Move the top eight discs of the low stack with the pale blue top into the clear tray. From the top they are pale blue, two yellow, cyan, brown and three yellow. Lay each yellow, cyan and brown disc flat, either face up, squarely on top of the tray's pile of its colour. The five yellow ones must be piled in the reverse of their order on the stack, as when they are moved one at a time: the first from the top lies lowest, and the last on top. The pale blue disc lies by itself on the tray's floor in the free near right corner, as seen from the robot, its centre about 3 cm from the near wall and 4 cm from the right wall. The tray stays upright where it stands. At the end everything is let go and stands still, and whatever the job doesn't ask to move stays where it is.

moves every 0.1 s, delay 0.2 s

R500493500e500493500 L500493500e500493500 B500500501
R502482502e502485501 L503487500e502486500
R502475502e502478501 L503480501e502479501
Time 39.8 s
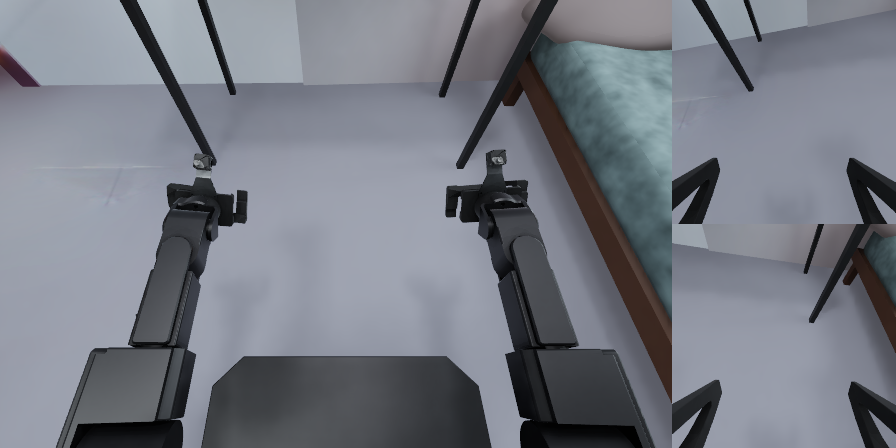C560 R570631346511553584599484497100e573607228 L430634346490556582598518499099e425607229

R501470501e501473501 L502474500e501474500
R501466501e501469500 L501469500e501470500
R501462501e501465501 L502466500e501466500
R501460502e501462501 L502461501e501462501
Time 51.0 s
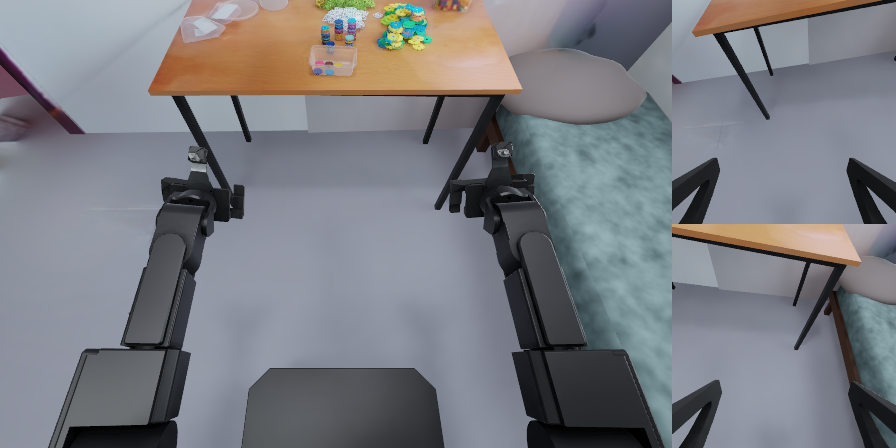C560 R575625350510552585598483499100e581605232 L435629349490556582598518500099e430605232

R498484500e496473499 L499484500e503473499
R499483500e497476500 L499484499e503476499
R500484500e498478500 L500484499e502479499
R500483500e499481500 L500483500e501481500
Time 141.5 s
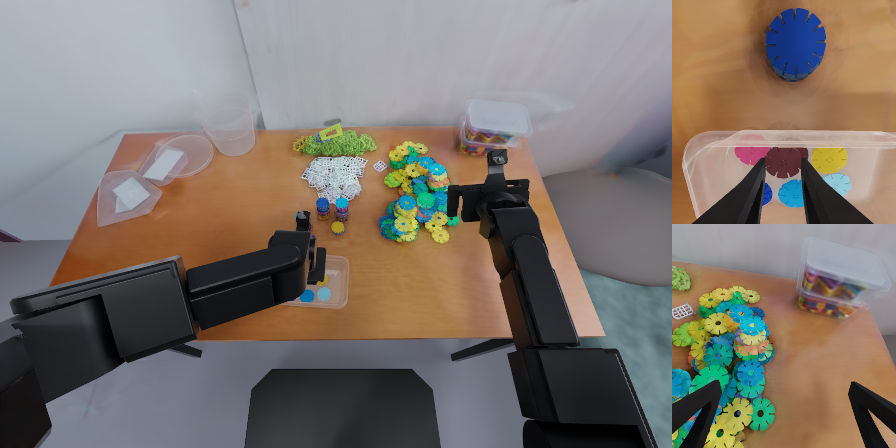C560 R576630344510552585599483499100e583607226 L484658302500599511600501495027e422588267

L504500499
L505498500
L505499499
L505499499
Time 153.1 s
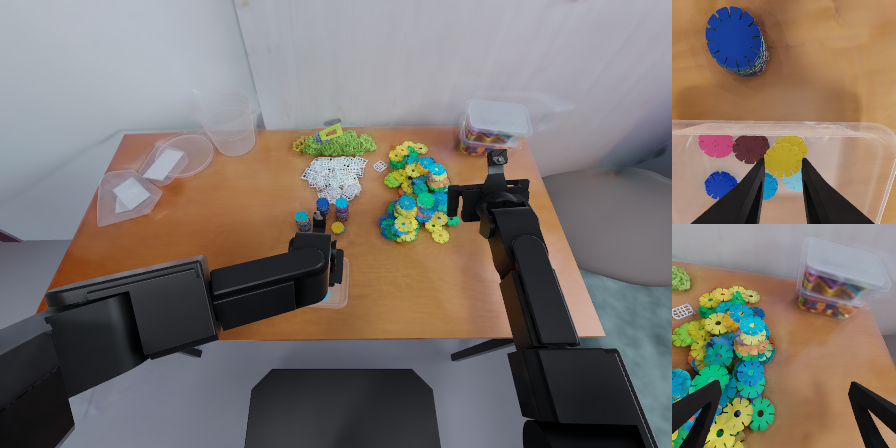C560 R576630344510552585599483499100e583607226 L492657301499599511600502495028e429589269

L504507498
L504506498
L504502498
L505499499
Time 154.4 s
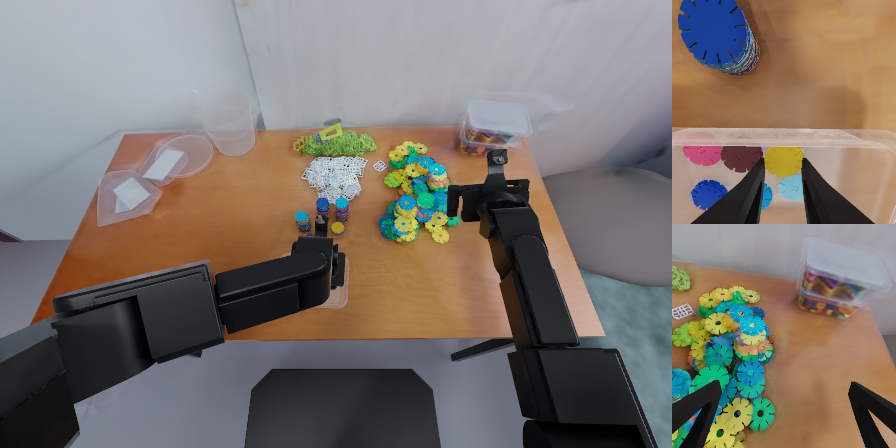C560 R576630344510552585599483499100e583607226 L493659300500599511600501495028e431591268

L500499501500500500505
hold
hold
hold
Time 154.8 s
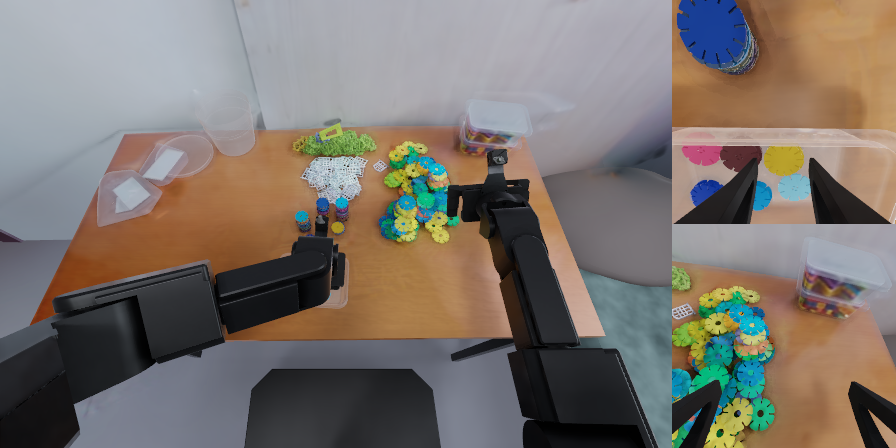C560 R576630344510552585599483499100e583607226 L493659300500599511600501495039e431590268

L500493500
L500487500
L501474501
L501463504
L506461521503500499500
L506467535503496500500
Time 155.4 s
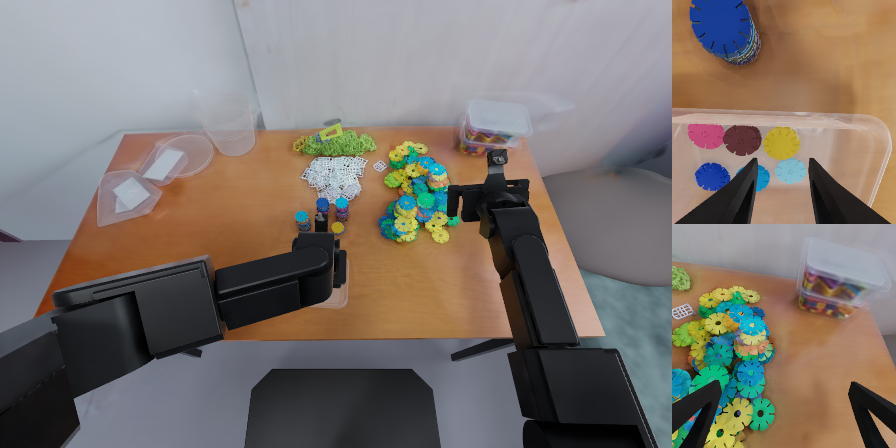C560 R576630344510552585599483499100e583607226 L495652300501600508600500497039e431588272

L509479543503492501508
L513492540501491500508
L511500537500490500505
L501501524501493502500
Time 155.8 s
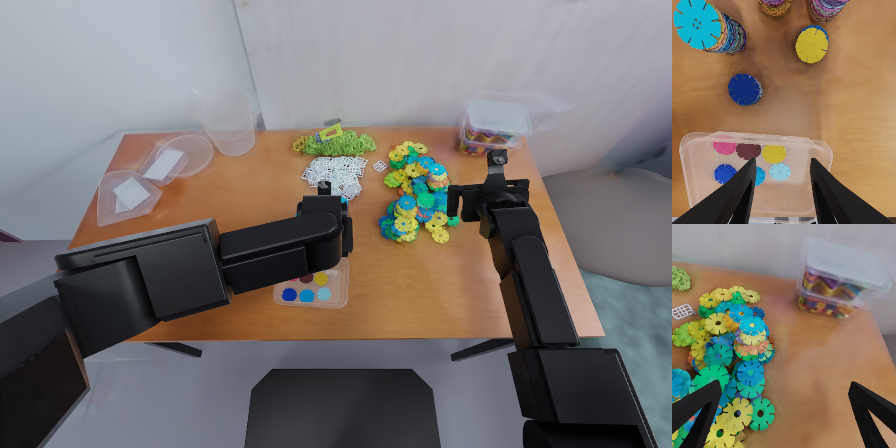C560 R576630344510552585599483499100e583607226 L498643313500599510600499505046e435583279

L501503526501494502500
L505506530501495501500
L508506533500494501500
L503502522500495501500
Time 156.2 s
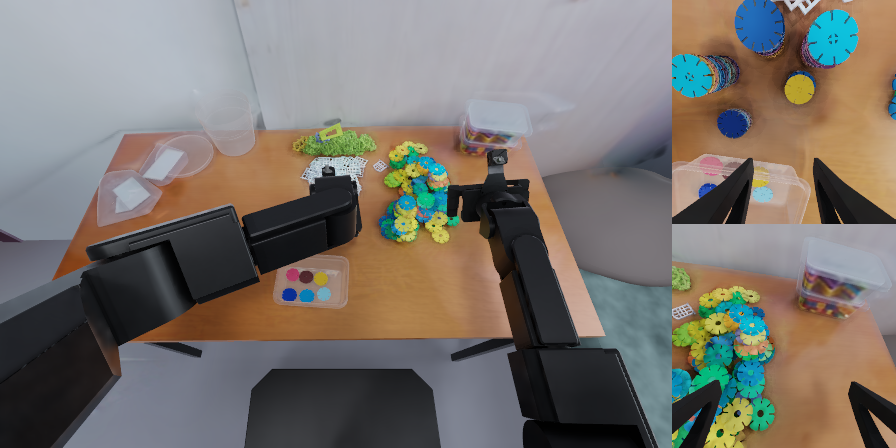C560 R576630344510552585599483499100e583607226 L501646323499599510599500513046e442582282

L497508514501497501500
L496514509
L498515507
L500514503
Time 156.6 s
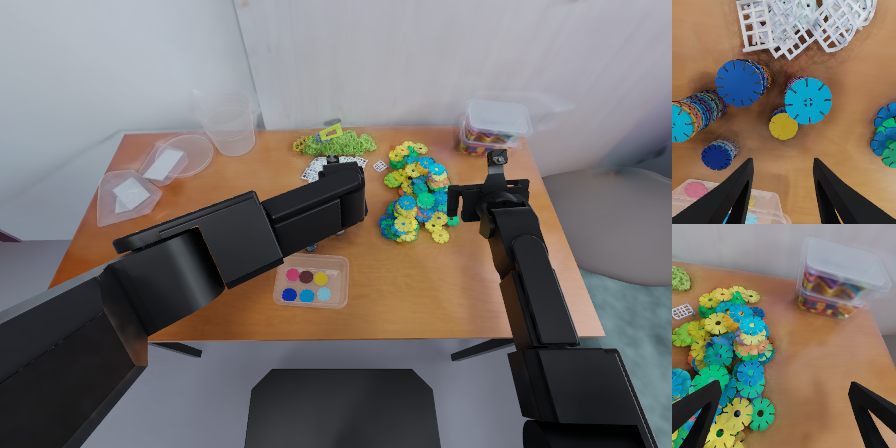C560 R576630344510552585599483499100e583607226 L502648331498599513599500516046e448582284

L499511500
L497510498
L498510497
L500511496
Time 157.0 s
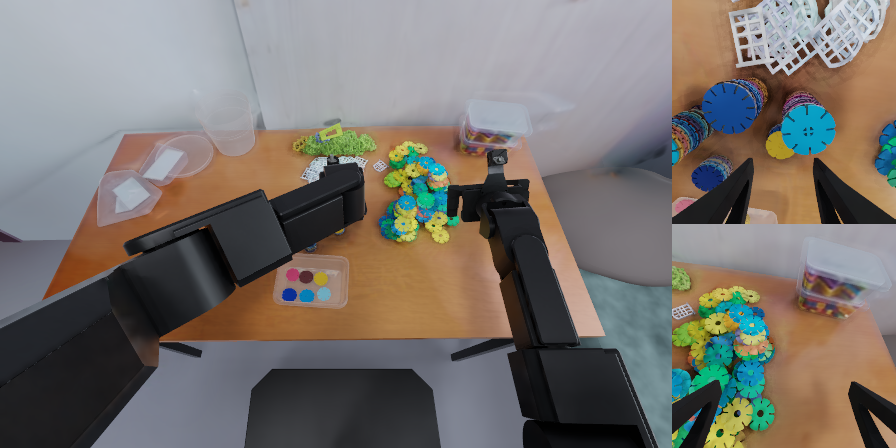C560 R576630344510552585599483499100e583607226 L502651333498599512599500517046e450582283

L500510496
L499510497
L498507498
L498505497
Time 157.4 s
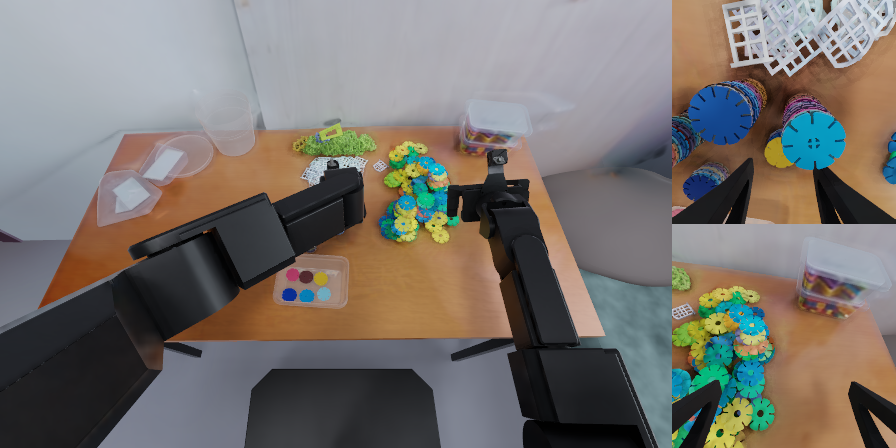C560 R576630344510552585599483499100e583607226 L502654333498599512599500516046e451583283

L500503497
L500502497
L500502497
L500502497
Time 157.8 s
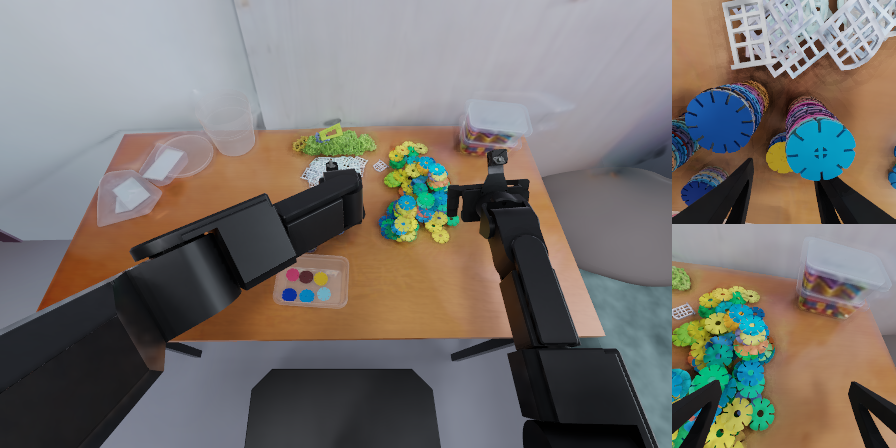C560 R576630344510552585599483499100e583607226 L502655333498599512599500517046e452584282

L500501497
hold
hold
hold
hold
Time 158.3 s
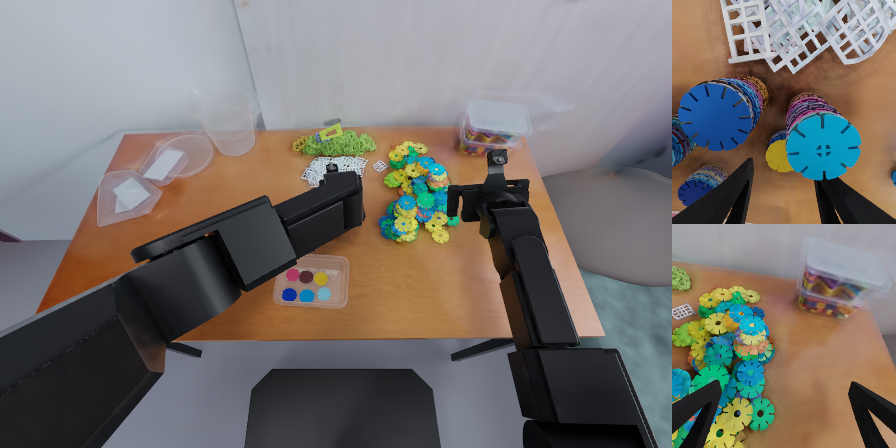C560 R576630344510552585599483499100e583607226 L502656332498599512599500517046e452584282

L500501500
L500503500
L500504500
L500504499
L500503500
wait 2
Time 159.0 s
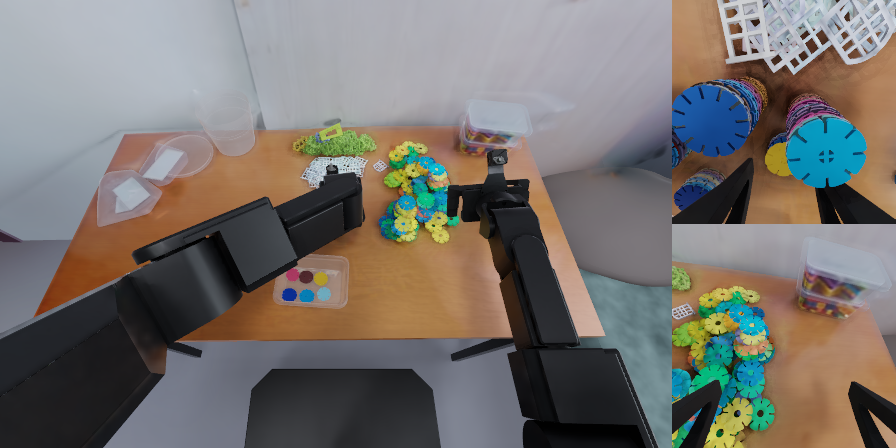C560 R576630344510552585599483499100e583607226 L502657332498599512599500516046e452584282

hold
hold
hold
L500500500
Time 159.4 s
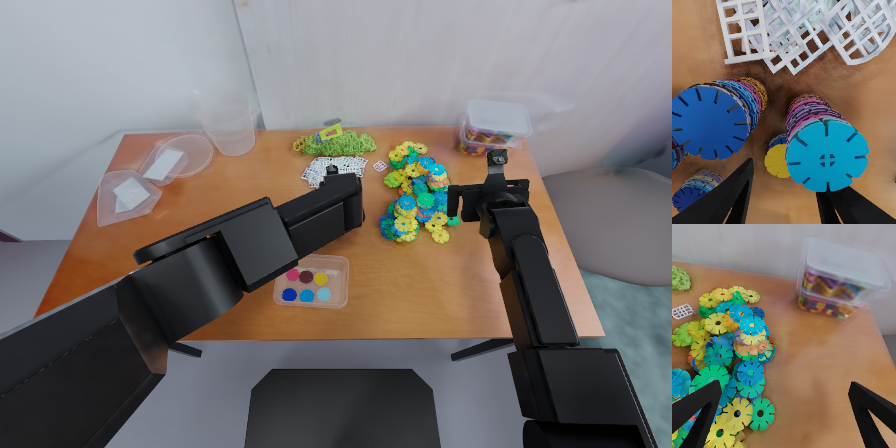C560 R576630344510552585599483499100e583607226 L502657332498599512599500517046e452584282

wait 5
L500500499
L500500500
hold
hold
hold
hold
L500495500
L500491500
L500492501
L500493503
L498497503
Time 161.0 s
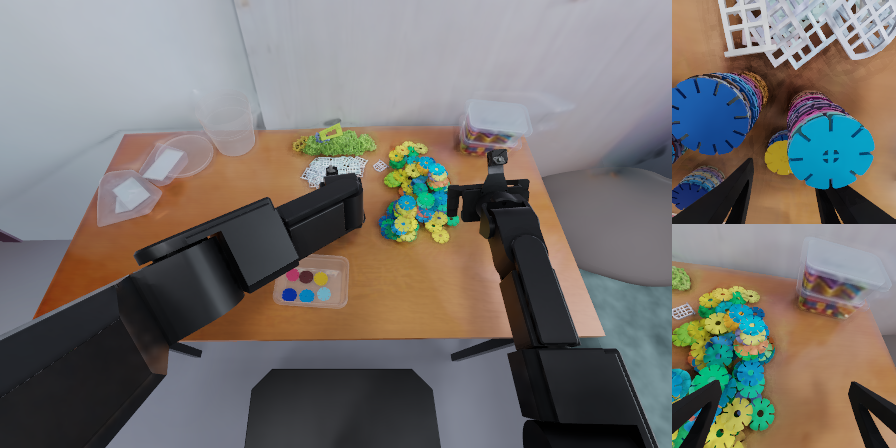C560 R576630344510552585599483499100e583607226 L503657331498599510598500517046e453584282

L498500503
L498501502
L497502502
L496502503
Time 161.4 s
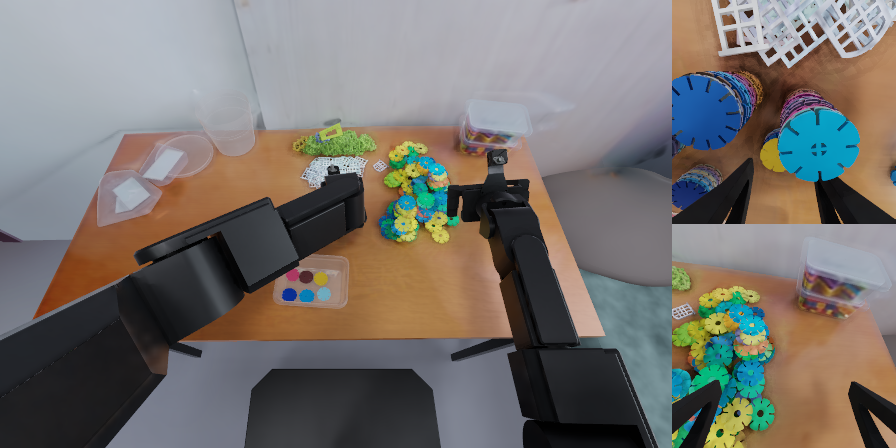C560 R576630344510552585599483499100e583607226 L503657332499599511599500517046e453584282

L496501502
L498500501
hold
hold
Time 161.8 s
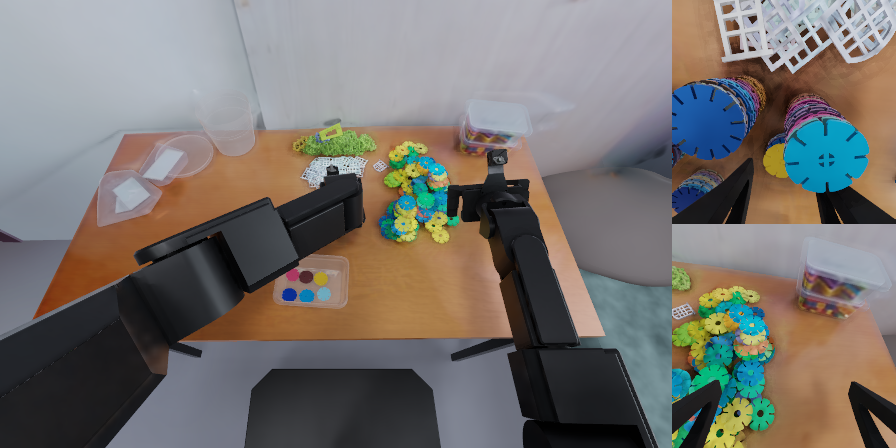C560 R576630344510552585599483499100e583607226 L502657332498599511599500517046e453584282

hold
L499499501500500500495
L499499501500500500495
L499499501500500500495
L499499501500500500495
L499499501500500500495
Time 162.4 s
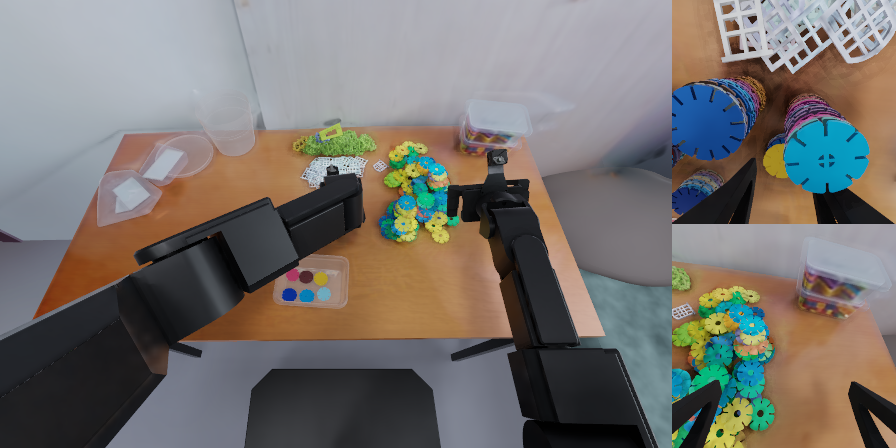C560 R576630344510552585599483499100e583607226 L502657332498599511599500517041e453584282

L499499500500500500495
L499499500500500501495
L499499500500500500495
L500499500500500500495
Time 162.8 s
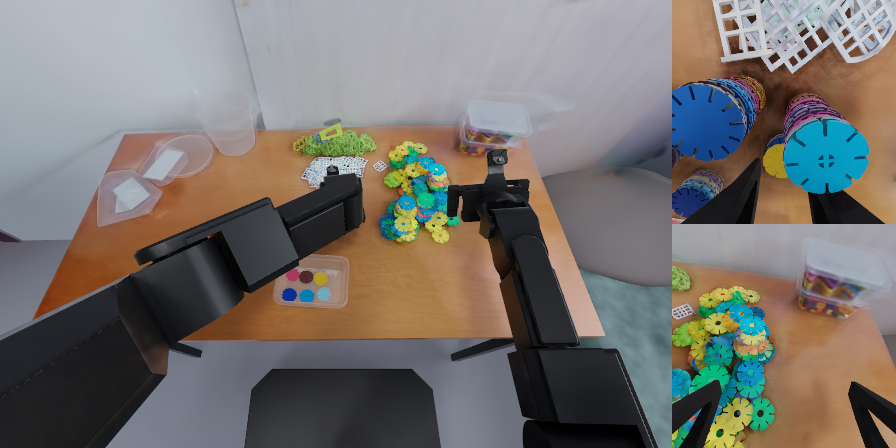C560 R576630344510552585599483499100e583607226 L502658332498599511599500517032e453584282

L499499500500500500495
L500499500500500500495
hold
hold
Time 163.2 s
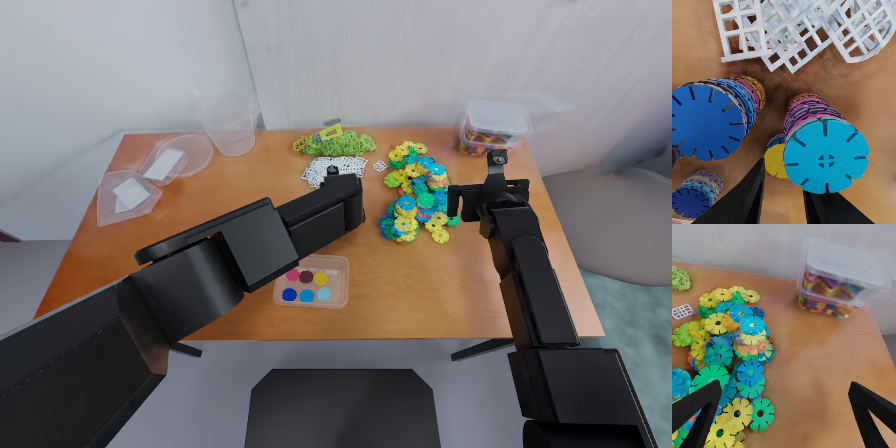C560 R576630344510552585599483499100e583607226 L502658332498599511599500517028e453584282

L501494499
L501489498500500500509
L502479496501502500500
L500471496501504500500
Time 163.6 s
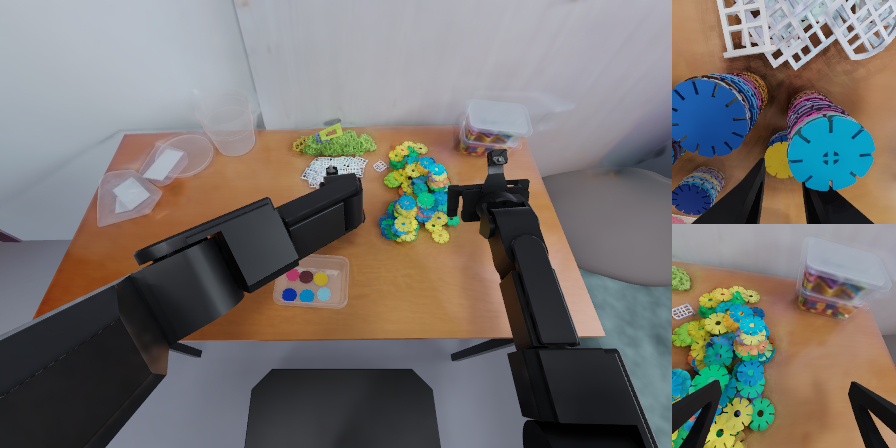C560 R576630344510552585599483499100e583607226 L503657331498600509598500518028e451584282

L492468487503508500500
L488467477503511500500
L487480466502512500500
L489489465502512500500
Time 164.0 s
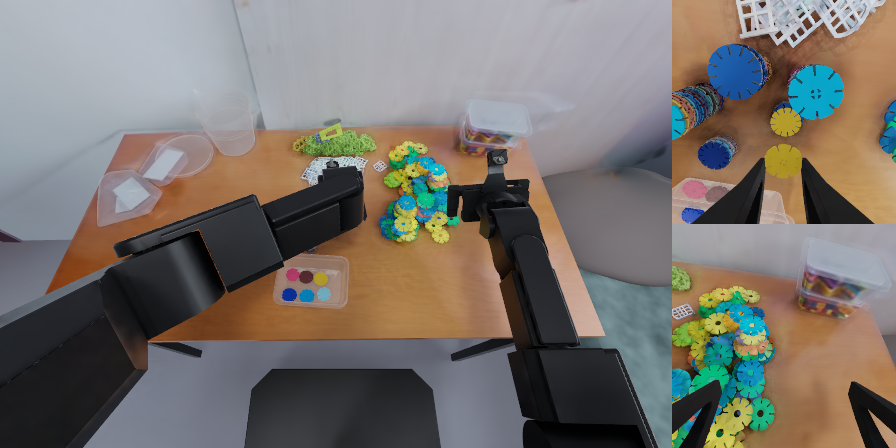C560 R576630344510552585599483499100e583607226 L500646324499600508599500512028e444582283

L494494468501510499500
L492500466500508499500
L491502467500506500500
L491501470500505500500
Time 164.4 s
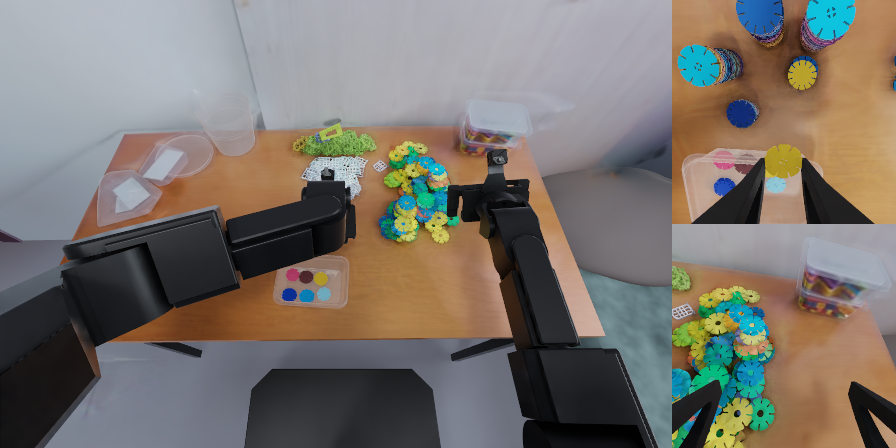C560 R576630344510552585599483499100e583607226 L497643314501599512600500499028e434581280

L496500480499504500500
L496502484
L495505486
L493507483
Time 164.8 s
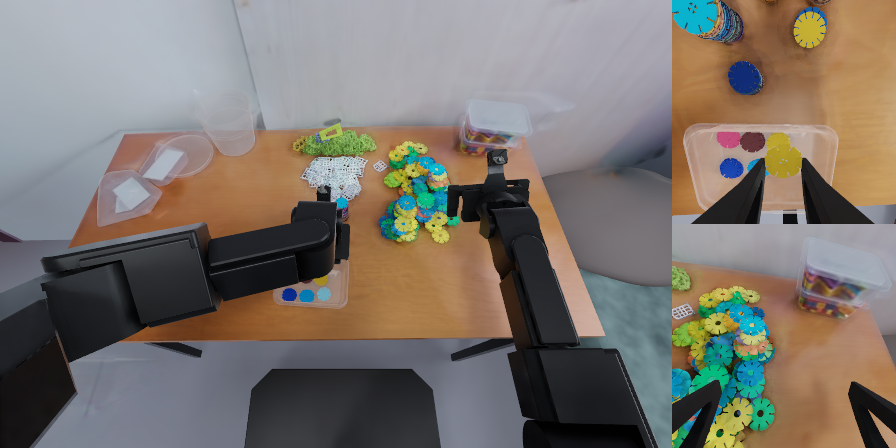C560 R576630344510552585599483499100e583607226 L495643306501599511600499495028e429583277

L494507484
L496504490
L497505494
L497507496
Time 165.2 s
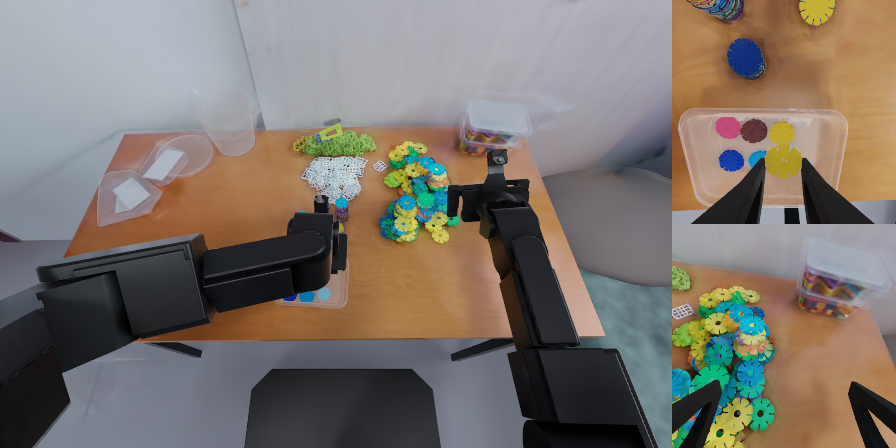C560 R576630344510552585599483499100e583607226 L494645302501599510600499495028e428584275

L497510496
L497510497
L496508497
L497504499
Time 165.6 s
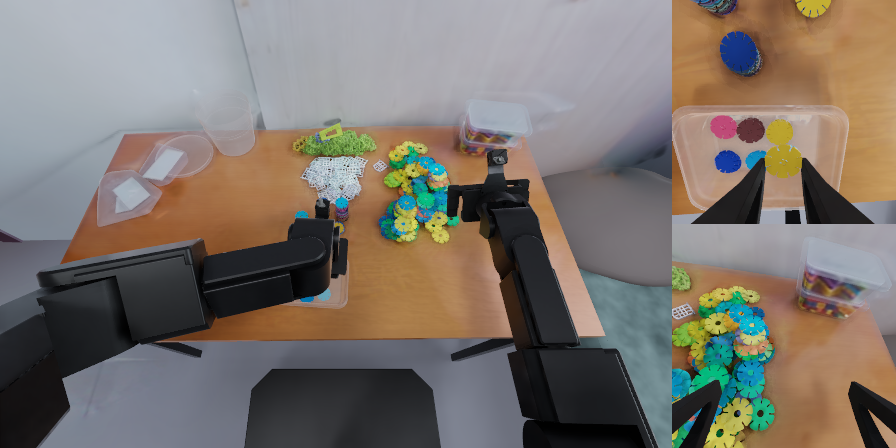C560 R576630344510552585599483499100e583607226 L494647301501599511600499494028e428585274

L498502500
L498502500
L498501500
L498501500
hold
L500509499
L502515499
L502518497
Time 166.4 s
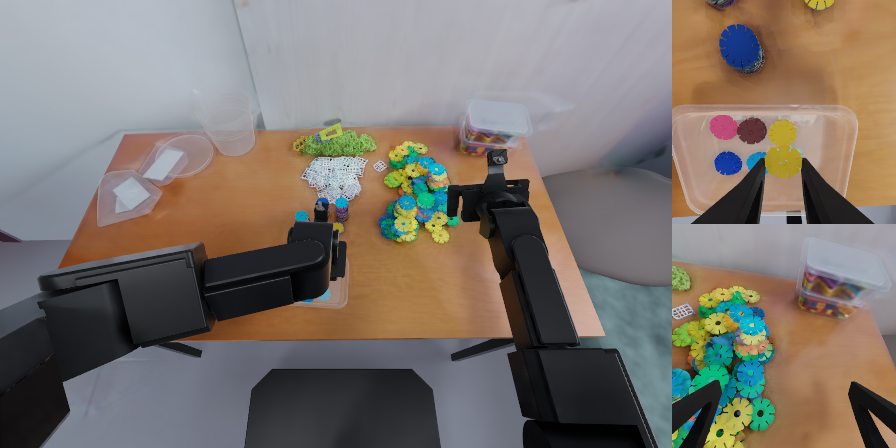C560 R576630344510552585599483499100e583607226 L493649301501599512600500494028e428587272

L504511498
L506507498
L505506500
L503507499
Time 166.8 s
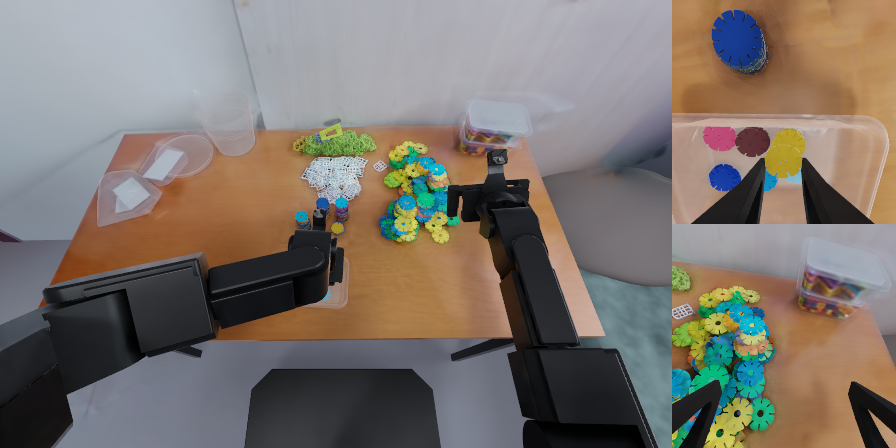C560 R576630344510552585599483499100e583607226 L492654301499599512600501495028e429589270

L504507498
L504506499
L505506499
L505505499
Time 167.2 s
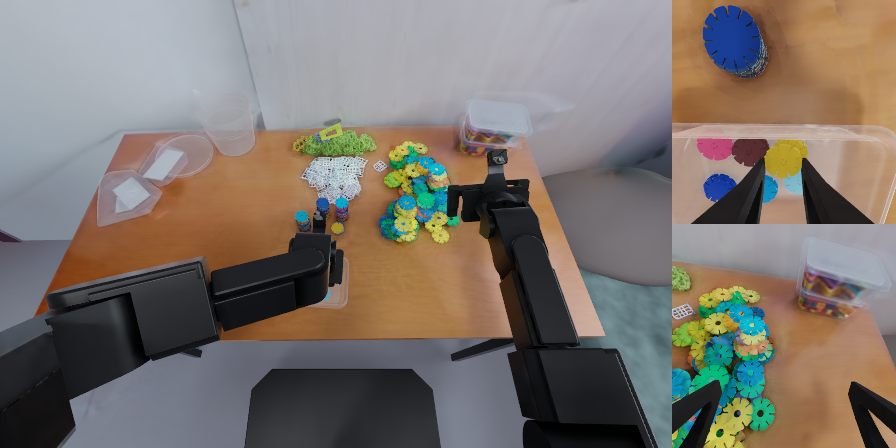C560 R576630344510552585599483499100e583607226 L492657301499599511600501495028e430590269

L505502499
L505499498
L505499499
L505498499
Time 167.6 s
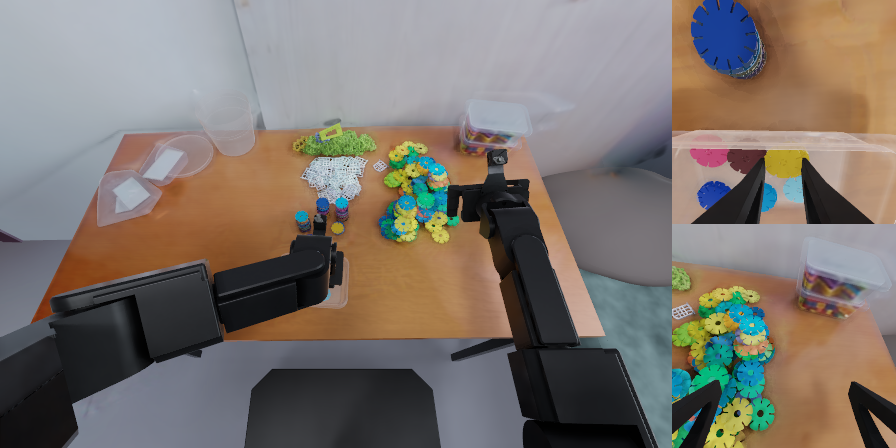C560 R576630344510552585599483499100e583607226 L492659301499599511600501495028e430590268

L504499499
L502499499
hold
hold
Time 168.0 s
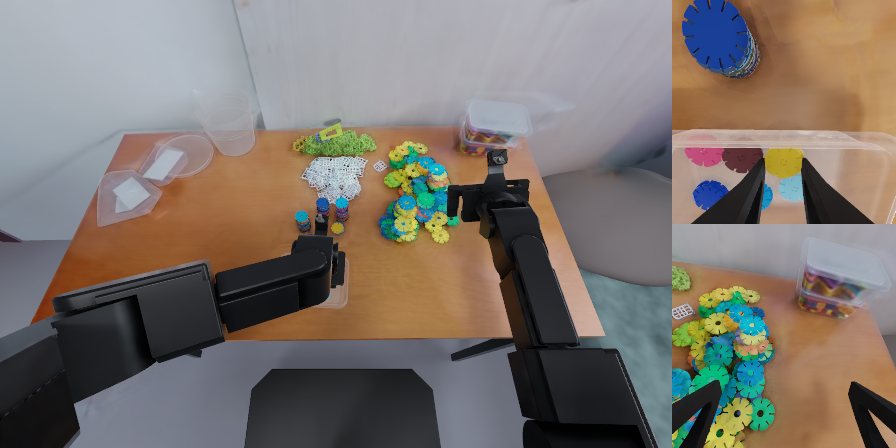C560 R576630344510552585599483499100e583607226 L493659301500599511600501495028e431591268

L501499500500500500514
L501499500500500500511
L501499500500500500506
hold
